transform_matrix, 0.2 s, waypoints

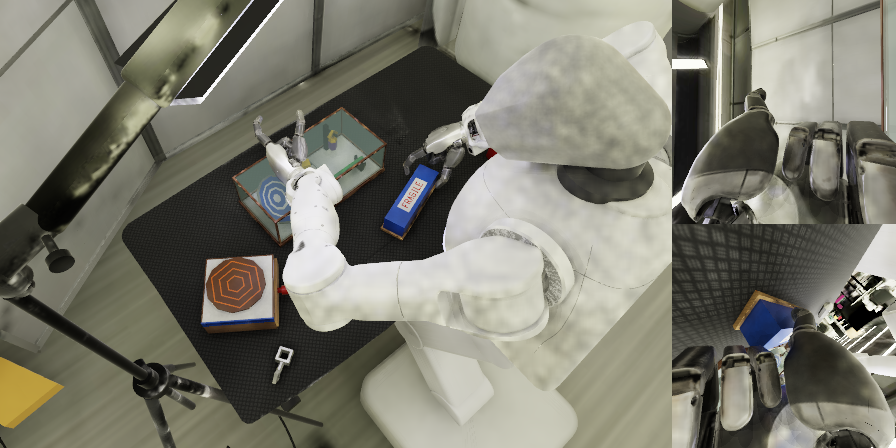R 370 -113 38, -21 54 -81, -95 -31 4, 75, tips -51 -55 202, -49 -144 202, -18 -77 99, 1 -78 93, 19 -85 82. L 638 144 219, 64 -74 21, 75 54 -40, 96, tips -63 47 198, -66 159 196, -21 74 101, -1 77 95, 18 83 83. Camera -48 557 1043, 40 -33 -86, -64 -76 0
right matrix: 0.232 -0.950 -0.209 0.370 -0.780 -0.310 0.543 -0.113 -0.581 0.037 -0.813 0.038; gripper: 0.075; thumb: -0.051 -0.055 0.202; index: -0.049 -0.144 0.202; middle: -0.018 -0.077 0.099; ring: 0.001 -0.078 0.093; little: 0.019 -0.085 0.082
left matrix: -0.179 0.745 0.642 0.638 -0.412 0.536 -0.737 0.144 -0.893 -0.397 0.211 0.219; gripper: 0.096; thumb: -0.063 0.047 0.198; index: -0.066 0.159 0.196; middle: -0.021 0.074 0.101; ring: -0.001 0.077 0.095; little: 0.018 0.083 0.083

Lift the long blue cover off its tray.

right matrix: 0.234 -0.949 -0.209 0.370 -0.778 -0.312 0.545 -0.113 -0.582 0.035 -0.812 0.038; gripper: 0.074
